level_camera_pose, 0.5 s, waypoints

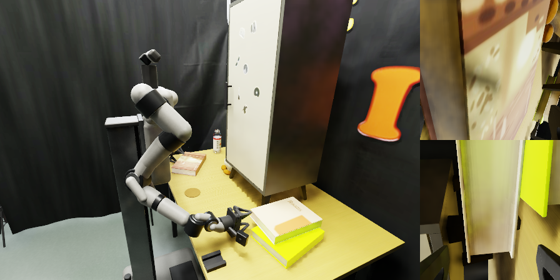R 160 609 699, 89 14 43, -12 99 -6, 60. L -214 622 1329, 81 50 -29, 50 -86 -9, 86. Camera 672, 0 34 94, 100 0 0
R540652425589514543488599494060 L447656582581550471550414491086

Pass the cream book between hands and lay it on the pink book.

R540653425589514543487599494059 L441637585584547472545412486090
